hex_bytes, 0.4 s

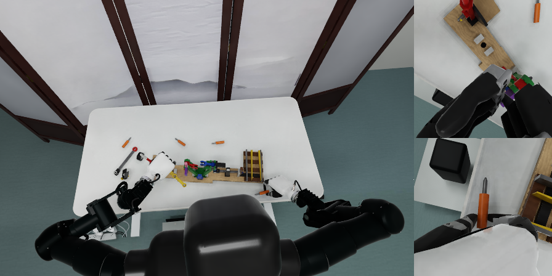R 264 1102 305, -48 87 -15, -32 -1 95, 12, tips -18 144 184, -14 176 188, -25 143 149, -46 148 144, -68 151 138. L -170 978 368, 14 98 13, 67 -19 72, 15, tips 45 122 189, 45 179 195, 49 130 149, 69 135 140, 89 138 130. Camera 1143, 0 88 47, 100 0 0

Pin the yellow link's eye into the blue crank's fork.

800800800800800800FFF8008008008008008008008008008008008008008008006B49EB786838A0CB0DFFF800800800800800800800800800800800800800800800
